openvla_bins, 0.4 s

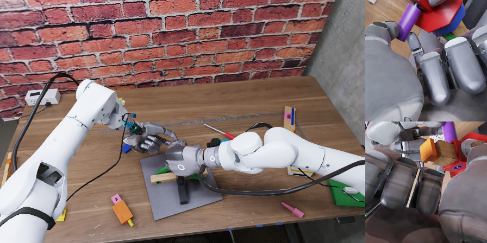R -11 105 829, -14 -31 94, 99 -12 11, 25, tips -56 -148 230, -55 -183 230, -26 -147 133, -5 -150 127, 11 -158 120. L -22 69 863, 92 37 -11, -18 65 74, 13, tips -68 157 214, -68 179 215, -34 149 119, -14 153 120, 4 157 115. Camera 873, 0 -65 -76

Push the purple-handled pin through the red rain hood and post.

128 128 128 128 128 128 0 128 128 128 128 128 128 128 128 128 128 128 128 128 128 128 129 130 126 128 128 128 0 128 128 128 128 128 128 128 128 128 128 128 128 128 128 128
